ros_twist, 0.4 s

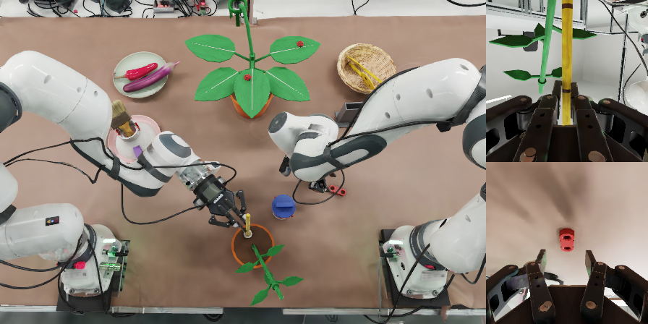R 209 -273 59, -24 -60 -76, 93 -38 0, 53. L 36 19 219, -70 -70 -11, 71 -71 0, 9. Camera -84 17 1053, 35 1 -94, 0 -100 -1

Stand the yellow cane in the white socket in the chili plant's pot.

right_twist: {linear: {x: 0.000, y: 0.000, z: 0.000}, angular: {x: 0.00, y: 0.00, z: 0.00}}
right_gripper: {position: 0.053}
left_twist: {linear: {x: 0.000, y: 0.001, z: -0.024}, angular: {x: 0.00, y: 0.00, z: 0.00}}
left_gripper: {position: 0.000}
